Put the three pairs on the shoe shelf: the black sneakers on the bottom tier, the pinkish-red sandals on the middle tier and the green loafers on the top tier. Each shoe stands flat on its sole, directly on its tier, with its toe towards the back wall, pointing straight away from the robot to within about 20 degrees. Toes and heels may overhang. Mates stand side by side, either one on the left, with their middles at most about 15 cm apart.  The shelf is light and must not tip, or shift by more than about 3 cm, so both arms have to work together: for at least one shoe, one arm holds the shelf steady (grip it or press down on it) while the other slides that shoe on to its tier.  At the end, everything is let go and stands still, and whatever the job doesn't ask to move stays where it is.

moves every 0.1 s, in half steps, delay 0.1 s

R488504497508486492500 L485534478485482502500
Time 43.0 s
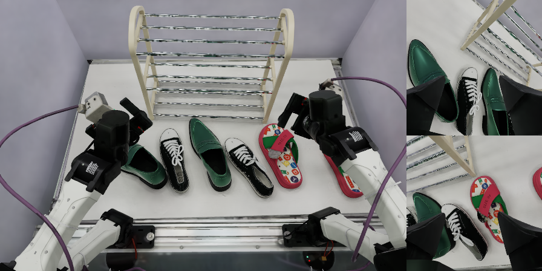C560 R568680365500561579593529478088 L446673361484540590581453535087

R475508494514472485500 L470566455470464503500
R460526480517460480500 L479588443459460506500
R448528470523450481500 L488598441452460509500
R443532465525448482500 L499592444454462511500
R443534463525448483500 L505578448458464510500
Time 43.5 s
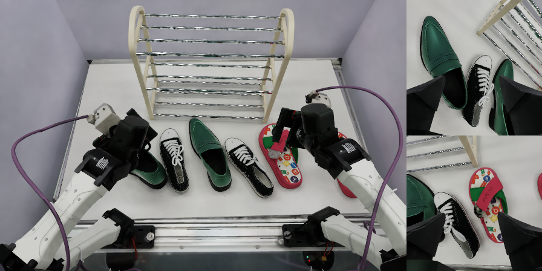C560 R563691357489561578598519499088 L448689353472560575577467555087

R441532465527448484500 L508564451462464511500
R438534466526448486500 L511560455466466512500
R439536464526448488500 L510552461470470513500
R439536462523450489500 L509548465473474516500
R443534463521454491500 L505534472480482516500
